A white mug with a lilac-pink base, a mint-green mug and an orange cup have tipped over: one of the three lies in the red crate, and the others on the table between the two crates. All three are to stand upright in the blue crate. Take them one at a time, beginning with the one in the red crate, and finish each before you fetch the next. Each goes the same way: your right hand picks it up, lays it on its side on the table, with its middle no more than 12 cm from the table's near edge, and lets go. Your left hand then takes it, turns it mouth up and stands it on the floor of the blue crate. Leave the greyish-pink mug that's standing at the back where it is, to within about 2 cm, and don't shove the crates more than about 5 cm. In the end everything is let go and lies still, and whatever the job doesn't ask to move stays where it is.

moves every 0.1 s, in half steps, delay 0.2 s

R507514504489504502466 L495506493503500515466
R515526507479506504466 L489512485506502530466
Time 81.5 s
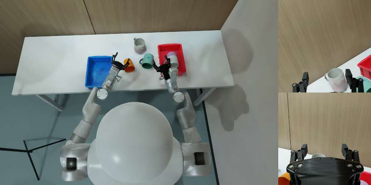C569 R528730393464489593407506465072e576748256 L475730397542489590589524462072e412743265

R524538511473508505477 L480520476509502538477
R530546514470510506494 L477524471508502542494
R537558518470510506500 L473530464507502544500
R543568521468510506500 L469532459509502547500
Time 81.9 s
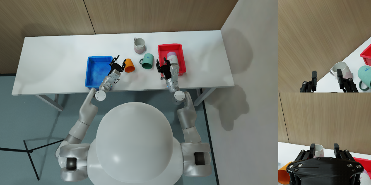C569 R533738395470506595405497470039e576748257 L472733393545495589580548463039e405740263

R550582524464512505500 L465540452511502549500
R550580526464512507500 L462542447510502551500
R548578526466512507500 L460546445508502551500
R546576526466512505500 L460544447510502551500
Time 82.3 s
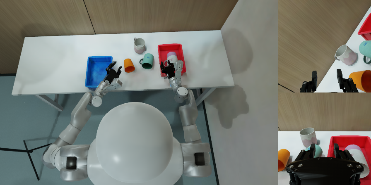C569 R542754399476528593403486479039e574748261 L465740384546504589557575467039e393733257

R536570524466512505500 L463540452510502551500
R530560522466510505500 L468536455508502551500
R518548520470510506500 L473530460509504549500
R512540521472510507500 L476528465509504547500
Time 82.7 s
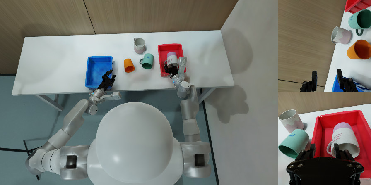C569 R550769403481550585403479491039e571747269 L457747375544514589525593473039e384724252

R501530516476506505500 L479524471507502544500
R499520514483506505500 L483520474508502542500
R498510508491504502500 L487514481508502540500
R496504501 L491514484507502536500
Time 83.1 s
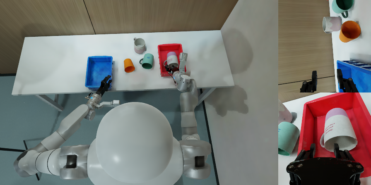C569 R552776406484562577403475501039e567746276 L453751369539521589493598480039e378717250

L497504493504502519500
hold
hold
hold
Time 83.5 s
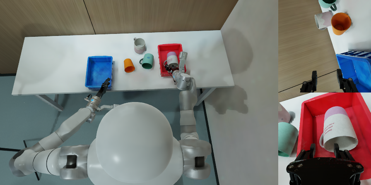C569 R552776407485563576403475501039e566746278 L452753367537525590478596483039e376714250

hold
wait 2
R497508514
R493516527500498500500
R493508523
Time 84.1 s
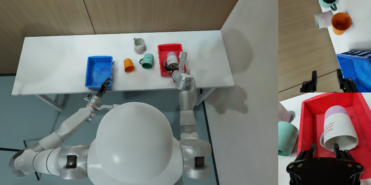C569 R552777407485564575403475502039e566745279 L452753367537525590477596483039e376714250

R498506520
R498508522
R498510522
R496506518
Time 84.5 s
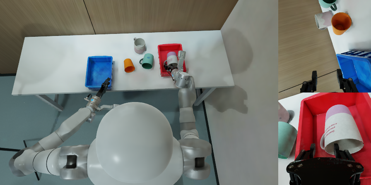C569 R550780411484564575403475501039e565744282 L452753367537525590477596483039e376714251

R498502512
R498502512502500500481
R497504516502500500481
R497506516502500500487
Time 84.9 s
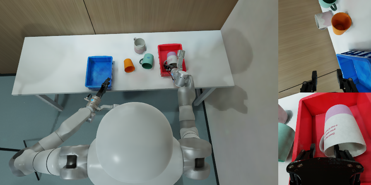C569 R550782413484564575403475501033e565743284 L452753367537525590477596483039e376714251

R498502512
R498500508502500500479
R498498508502500500480
R499498506502500500489
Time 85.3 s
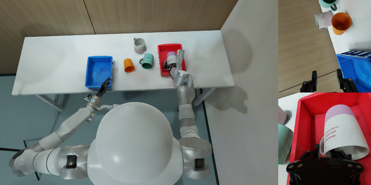C569 R550783415484564575403475501011e565742286 L452753367537525590477596483039e376714251

R499498506502500500495
R499496504502500500495
R499496504502500500495
R499498504
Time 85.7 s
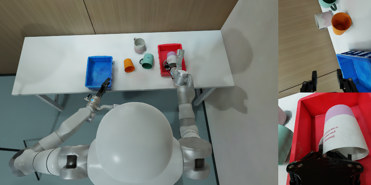C569 R550783415484564575403474501007e565742286 L452753367537525590477596483039e376714251

R500498502
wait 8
R500482500
R500466500
R496442497500498500495
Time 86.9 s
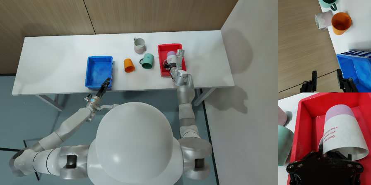C569 R549782416483563576403474500007e565742286 L452753367537525590477596483039e376714251

R493426496
R472408486500496500495
R452404474500494500495
R424418460502494500495
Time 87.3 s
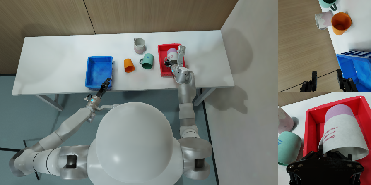C569 R548769414483564575403475499007e563742286 L452753367537525590477596483039e376714251

R410440449500494502495e461514482
R394468438498492502495e461516472
R398478437500494498495
R389496433498492502495
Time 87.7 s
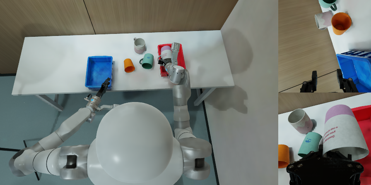C569 R532755405480563576403475496007e555744283 L452753367537525590477596483039e376714251

R389504433498492502495
R391518433498494500495e475514460
R391524435498494500495e489512461
R402540440498494498495
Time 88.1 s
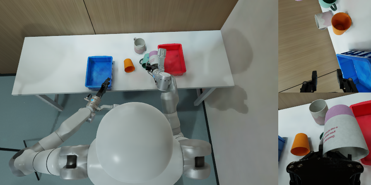C569 R509754392477563575404474492007e546747275 L452753367537525590477596483039e376714251

R402550442500494500495
R416570449498494500495
R431588456496494499495e534508484
R461588472498494500495e551504500
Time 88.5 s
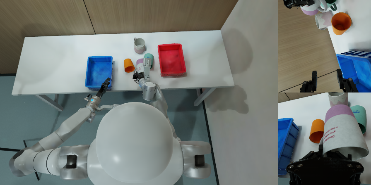C569 R491763382475562574404474489007e545749269 L452753367537525590477596483039e376714251

R489582485499494496495
R499560496
R501548496
R502530498e529496516
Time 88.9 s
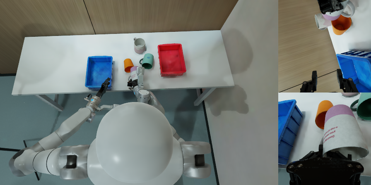C569 R485778378472563573405474486007e551750268 L452753367537525590477596483039e376714251

R502522498e531496518
R507512505
R504512503
R502510502
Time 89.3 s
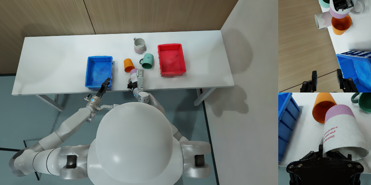C569 R485783377472563572404474486007e554750269 L452753367537525590477596483039e376714251

R502504502e509498508
Re509498508
R505500503
R504500503
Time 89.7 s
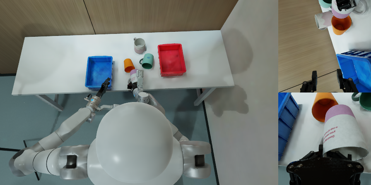C569 R485784377472563572405474486007e555750270 L452753367537525590477596483039e376714251

hold
R502500500500500500526
R502500498500500500526
R502500498500500500521
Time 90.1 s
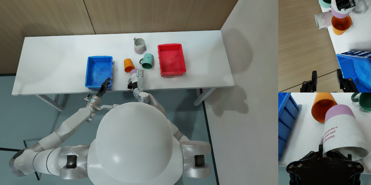C569 R485784378472563572404474486010e556749270 L452753367537525590477596483039e376714251

R500500498500500500506e509498506
Re509498506
hold
hold
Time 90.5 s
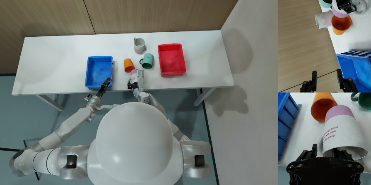C569 R485784377472563572404474486031e557749270 L452753367537525590477596483039e376714251

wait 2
R505488485 L517508497
R512474470 L533514496
R531464459507496497500 L558524495498502498500
R547456458511494494500 L568530497
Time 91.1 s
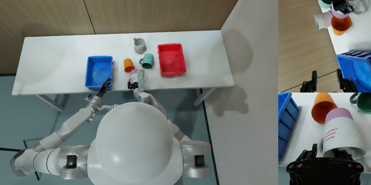C569 R486780375472562573404474486031e560749269 L455754367537525590477596483039e378717251

R580460487516492491500 L586538497500504498500
R600462520518492491500 L599544495
R618470544520494490506 L607546495
R614470551520494492506 L609546497498502498500
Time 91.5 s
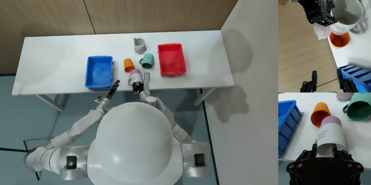C569 R500771373471555578405480478031e572748264 L470762366538524589476596484039e387728255

R608476552520494490505 L600542502
R600476553522494490500 L589538506498504500500
R583486543520494492500 L571532514
R574488539520494492500 L555526523
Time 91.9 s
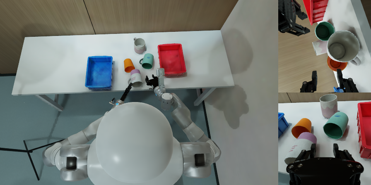C569 R520765383468544584405488470037e589741264 L490770366540525588476596484039e400738260

R552492527518494491500 L533516527
R541496520516496491500 L519508526
R520500510507498495500 L507504516
R509506504 L503500507
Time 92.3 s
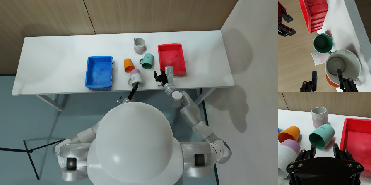C569 R531762389467533588406498465037e596736264 L497774371540525588476596484039e408742265

hold
R502504500
R502504498
R502504498
R502504500
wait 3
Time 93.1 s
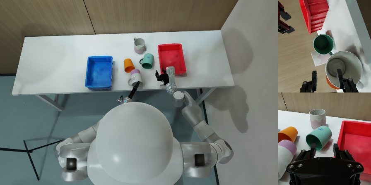C569 R532763390467533588406499465037e597735264 L497774371540525588476596483039e409742266

hold
L501504515
L504508529500502498500
L502504523
L500502520
L504504521
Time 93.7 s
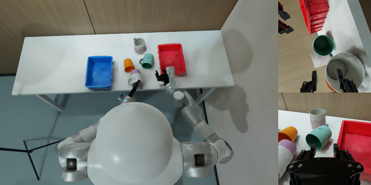C569 R532763390467534588406499465037e597735264 L498775375541525588477596484039e410742268

L504502523
L502502519
L502502511
L502502511500500500482
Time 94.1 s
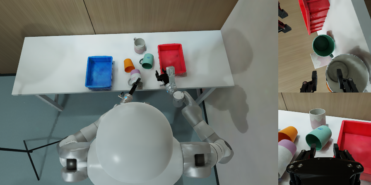C569 R532763390467534588406499465037e597735264 L499776379541525588477596484039e412742270

L502502513500500500482
L501502515502500500487
L502502509
L501502504500500500479
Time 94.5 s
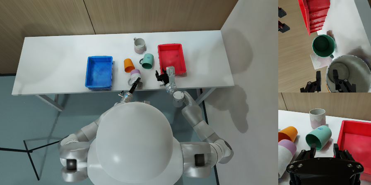C569 R532763390467534588406499465037e597735264 L499776381542524588477596484021e413742271

L501500504500500500480
L499500504500500500489
L500500502500500500495
L500500500500500500495
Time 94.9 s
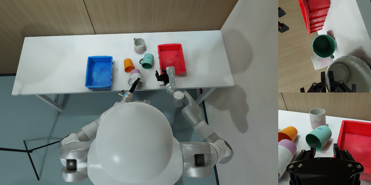C569 R532763390467534588406499465037e597735264 L499777382542524588477596484006e414742272

L500500500500500500495
L500486500495496497495
L500472500489492492495
L500448500485486485495
L498432502480482480495
L491412504476480475495
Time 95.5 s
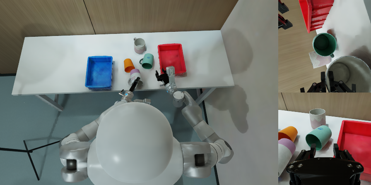C569 R532763390467534588406499465037e597735264 L498772383537529588483595476006e414742272

L482402511475480473495
L460400527475478473495
L442408535473476472495
L424424546473474472495
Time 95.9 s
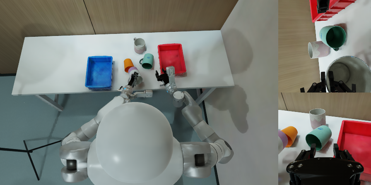C569 R532763390467534588406499465037e597735264 L494756384530541586505589455006e415741275

L416440551473474470495
L407458555471474470495
L403470556469472471495
L399478555469472471495
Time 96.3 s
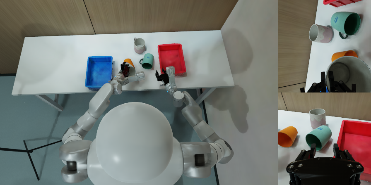C569 R532763390467534588406499465037e597735264 L478746393525554580532573440006e415738282

L401482556469474471495
L399492557469472471495
L397494557471472472495
L402500554471474474495
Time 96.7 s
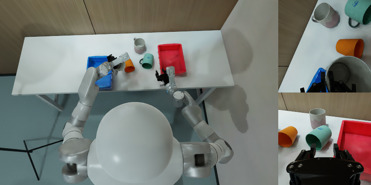C569 R532763390467534588406499465037e597735264 L458744404524567570557548434006e414731291

L402504554471474474495
L411506549471474474495
L420510543473476474495
L440512533474478476495
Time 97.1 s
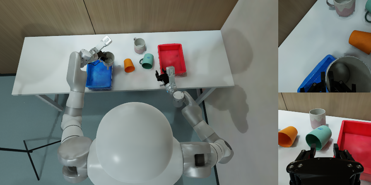C569 R532763390467534588406499465037e597735264 L442746413526576560574525437007e414723300

L454516525476480479495
L474516517483486484495
L488516510490492490495
L499510504495496495495
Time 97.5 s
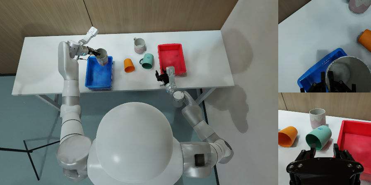C569 R532763390467534588406499465037e597735264 L430749419530581550585502447007e415713308

hold
hold
hold
hold
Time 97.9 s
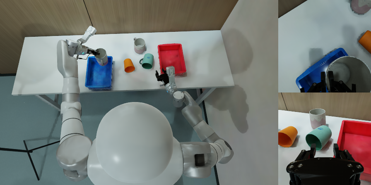C569 R532763390467534588406499465037e597735264 L429751419531582548586497449007e416710310

L500514500501500496495
L502528498499500494495
L501554496
L503568496
L503574495
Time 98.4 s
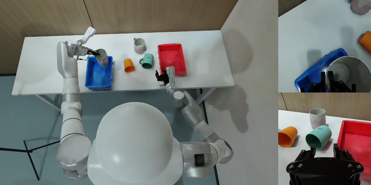C569 R532763390467534588406499465037e597735264 L429756420533581548586495449007e417711310

L503572495
L501554496
L501542496
L500526498
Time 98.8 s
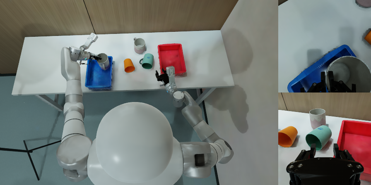C569 R532763390467534588406499465037e597735264 L429769419533581548586495449007e419713310

L502518498
L502508500
hold
hold
